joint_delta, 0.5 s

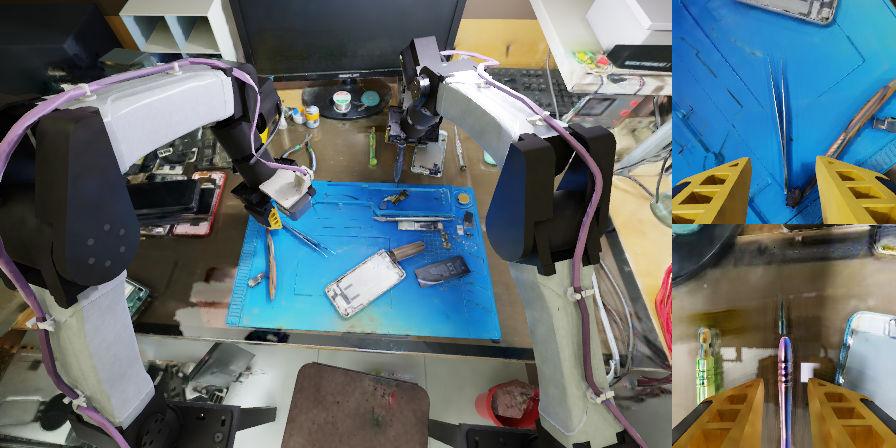R joints 17 150 134 -48 1 18, 577 -95 15, 41 12 -90, 0 -99 -13, 27. L joints -13 123 98 -76 23 115, 343 125 61, -26 -34 -90, -81 59 2, 40. Camera 59 3 546, 48 6 -87, 7 -100 -3

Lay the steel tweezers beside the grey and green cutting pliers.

R496447532423497486501 L497500400625506466488
